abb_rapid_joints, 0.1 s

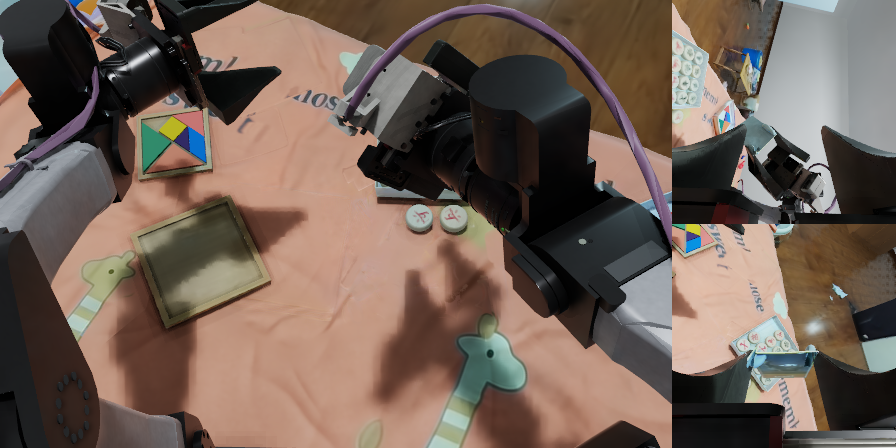R joints 29 64 45 -3 -2 -38, 330 -35 250, 79 49 -36, 61 -56 56, 69. L joints 13 91 52 28 61 -90, 403 127 283, 66 -74 -9, 18 4 98, 86. Camera -3 3 718, 42 8 -91, 3 -100 -8
T_ROB_R: MoveAbsJ [29.5,63.5,45.2,-3.1,-2.1,-38.0], vmax, fine, tool0;
T_ROB_R: g_MoveTo 69.2;
T_ROB_L: MoveAbsJ [12.7,90.6,51.6,28.2,60.7,-89.6], vmax, fine, tool0;
T_ROB_L: g_MoveTo 86.4;

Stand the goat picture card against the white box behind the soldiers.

T_ROB_R: MoveAbsJ [31.6,70.2,38.0,6.3,20.4,-2.4], vmax, fine, tool0;
T_ROB_R: g_MoveTo 58.6;
T_ROB_L: MoveAbsJ [14.0,92.5,51.5,27.7,56.8,-85.3], vmax, fine, tool0;
T_ROB_L: g_MoveTo 86.7;
